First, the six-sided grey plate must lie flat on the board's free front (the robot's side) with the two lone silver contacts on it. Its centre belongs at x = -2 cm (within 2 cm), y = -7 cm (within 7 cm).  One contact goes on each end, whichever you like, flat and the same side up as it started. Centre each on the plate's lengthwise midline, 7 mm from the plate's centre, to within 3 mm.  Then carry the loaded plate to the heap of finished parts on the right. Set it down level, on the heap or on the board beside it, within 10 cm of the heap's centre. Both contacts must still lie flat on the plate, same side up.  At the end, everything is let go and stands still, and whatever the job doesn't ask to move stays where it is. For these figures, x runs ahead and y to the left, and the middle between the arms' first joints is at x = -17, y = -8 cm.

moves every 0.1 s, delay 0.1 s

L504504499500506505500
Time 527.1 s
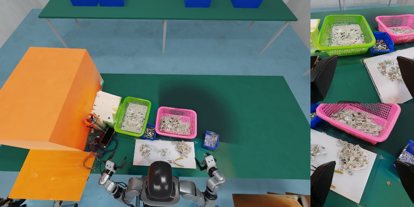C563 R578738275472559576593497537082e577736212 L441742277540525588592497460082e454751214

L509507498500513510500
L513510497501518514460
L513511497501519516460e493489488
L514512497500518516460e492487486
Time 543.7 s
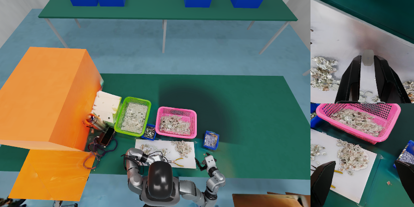C563 R578738275472559576593497537082e577736212 L505791269501600499406500467017e463733277

L502500501500501500509
L502500500500501500507
hold
hold
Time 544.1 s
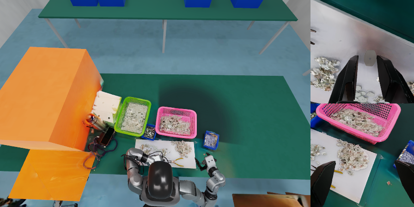C563 R578738275472559576593497537082e577736212 L506791269502600499405501468025e463733277

hold
L497493503500498501500
L494486505500495501500
L493485509500493499489
L495488511501492498489
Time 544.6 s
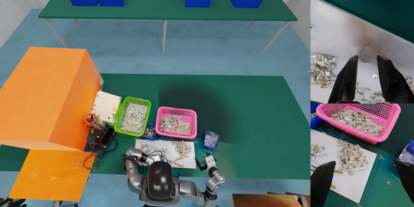C563 R578738275472559576593497537082e577736212 L504790270500600498406499465024e462732277

L495492510501492499494
L497493508501494499500
L496495508501494499500
L496496509501494499500
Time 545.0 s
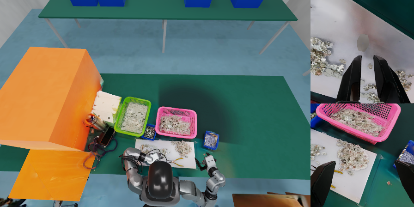C563 R578738275472559576593497537082e577736212 L501788272500600498410499457016e459730277

L497497509501494499500
L497498507501494499500
L497499507501494499500
L498498506501496498500
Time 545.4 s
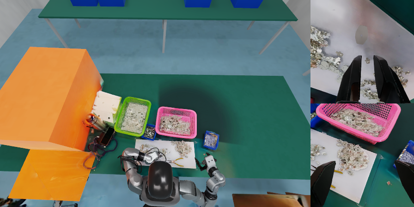C563 R578738275472559576593497537082e577736212 L499787274500600498413499452016e457730276

L499499506501496498500
L499499506501496499500
L499500506500495499500
L498500507501494499500
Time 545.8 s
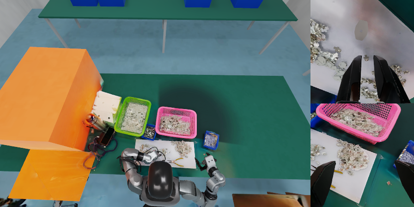C563 R578738275472559576593497537082e577736212 L498787275500600498415499448016e456730276

L498500507501494499500
L499500506501495499500
L499501506501494499500
L499502505501493499500
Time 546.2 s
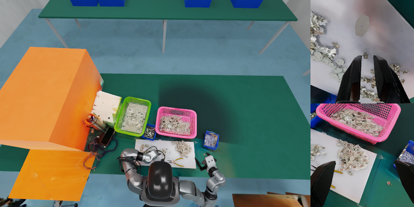C563 R578738275472559576593497537082e577736212 L497788276501600498418499443016e455730275

L499502506501491499500
L499501506501492499500
L500501506502493499500
L501502505502493499500
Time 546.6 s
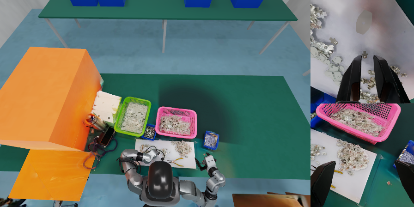C563 R578738275472559576593497537082e577736212 L497789277501600498423499436016e454731274

L501501504501495499500
L501499504501497499500
L501498504
L501498503
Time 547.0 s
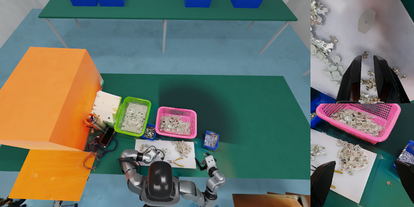C563 R578738275472559576593497537082e577736212 L496790277501600498426499433016e454732274

L502498503
L502498503
L502498503
L502498503
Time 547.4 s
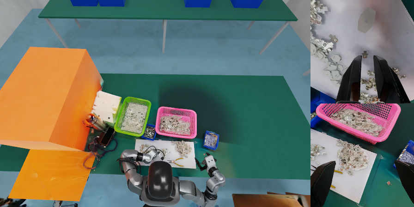C563 R578738275472559576593497537082e577736212 L496790277501600498426499433016e454732274

L502498503
L502498503
L502498503
L502498503
L502498503
L501499502
L501499502
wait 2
L500501500
L500503500
L501505499
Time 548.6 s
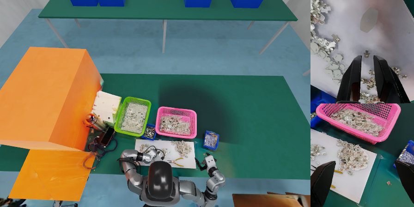C563 R578738275472559576593497537082e577736212 L497790278502600499426500432016e454732274

L500506499
L500505498
L499504499
L499504499
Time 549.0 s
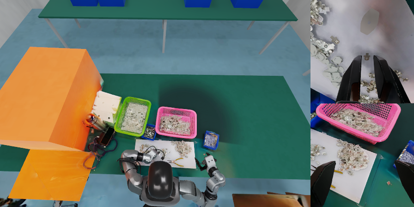C563 R578738275472559576593497537082e577736212 L497791278502600498427500432016e455733274

L499503499
L500502499
hold
hold
L500502499
L500502499
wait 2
L500502499500501500493
L500502499500501500493
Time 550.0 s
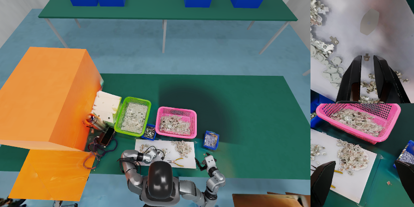C563 R578738275472559576593497537082e577736212 L497792277501600498427500432014e455733274

hold
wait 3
L500499500
L500497500
L503491497501503500500
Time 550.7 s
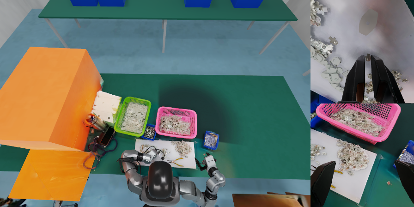C563 R578738275472559576593497537082e577736212 L497791277502600498427500432008e455733274

L505486494500505500500
L508488492501507500500
L509493491501508500500
L509496492501508501500
